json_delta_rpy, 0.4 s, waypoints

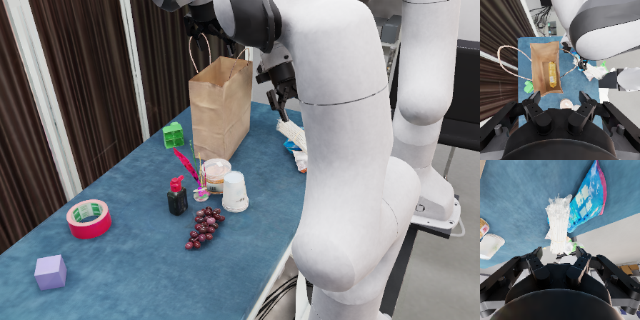R 345 -342 132, -52 27 -81, -46 -89 0, 74. L 517 -186 359, -3 -31 -95, -100 1 3, 85. Camera -86 735 764, 42 -71 -57, -87 -49 -2

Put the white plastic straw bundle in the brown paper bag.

{"right": {"position": {"x": -40.4, "y": 22.1, "z": -42.3}, "rotation": {"roll": 0.1, "pitch": -0.3, "yaw": -0.6}}, "left": {"position": {"x": -26.3, "y": 63.4, "z": -44.1}, "rotation": {"roll": 3.1, "pitch": -1.0, "yaw": 1.3}}}
